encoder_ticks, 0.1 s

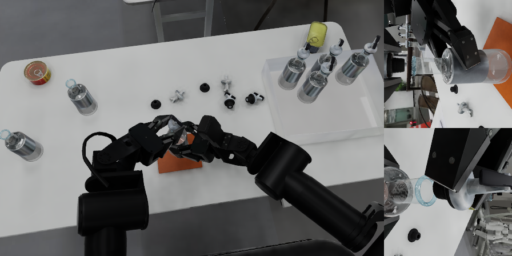R joints -13 -25 43 -95 -18 21 20, 451 41 85, 47 78 -42, 86 -52 0, 58. L joints 5 3 -11 -125 158 -46 56, 444 42 191, 53 -72 -44, 80 60 -1, 34. Camera 161 39 879, 37 -6 -93, -15 -99 0
1895,1765,2542,969,1841,2281,2274,58,2099,2080,1926,625,3847,1521,2690,34

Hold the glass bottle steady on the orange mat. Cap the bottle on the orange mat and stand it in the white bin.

1895,1765,2542,969,1841,2281,2274,17,2105,2082,1929,634,3851,1537,2686,0
